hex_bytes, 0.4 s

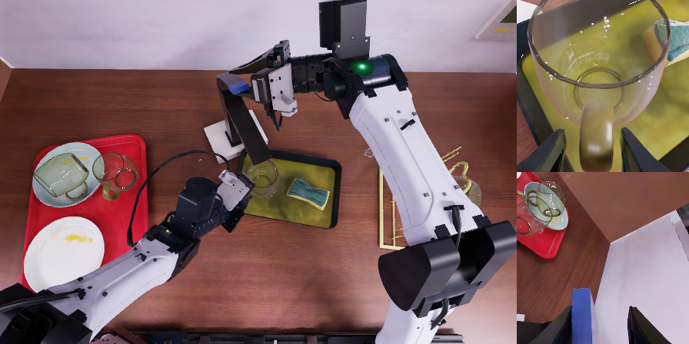R -35 389 320, -96 26 9, -16 -81 57, 29. L -39 644 190, 53 63 56, 72 1 -69, 35. Camera 707, 0 93 36, 100 0 0

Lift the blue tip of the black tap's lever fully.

7F9800800800800800B548008008008007FF8089FC
